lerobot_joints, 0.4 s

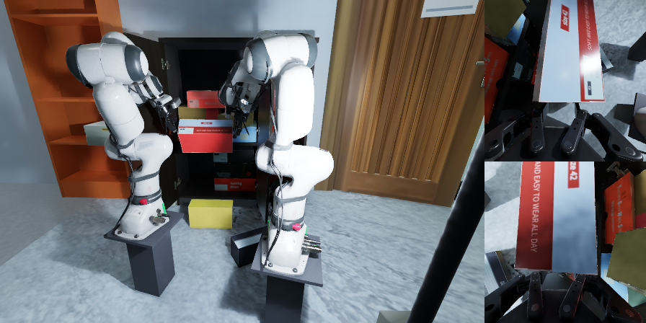R joints -8 -14 43 -135 35 152 -104, 482 55 645, 34 40 -85, 83 29 47, 57. L joints 20 -39 2 -152 -27 118 106, 379 355 653, 27 -35 -90, -93 -33 -15, 57. Camera -730 -333 921, 91 26 -33, 27 -96 1
{"right_j1.pos": -8.2, "right_j2.pos": -13.6, "right_j3.pos": 42.7, "right_j4.pos": -134.7, "right_j5.pos": 34.8, "right_j6.pos": 151.7, "right_j7.pos": -104.1, "right_grip.pos": 63, "left_j1.pos": 20.4, "left_j2.pos": -38.6, "left_j3.pos": 1.9, "left_j4.pos": -151.6, "left_j5.pos": -26.6, "left_j6.pos": 118.0, "left_j7.pos": 105.7, "left_grip.pos": 64}

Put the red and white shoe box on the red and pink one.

{"right_j1.pos": -4.6, "right_j2.pos": -17.0, "right_j3.pos": 40.4, "right_j4.pos": -129.6, "right_j5.pos": 39.3, "right_j6.pos": 148.0, "right_j7.pos": -106.1, "right_grip.pos": 63, "left_j1.pos": 18.8, "left_j2.pos": -42.7, "left_j3.pos": 0.3, "left_j4.pos": -145.4, "left_j5.pos": -28.4, "left_j6.pos": 111.9, "left_j7.pos": 100.9, "left_grip.pos": 63}
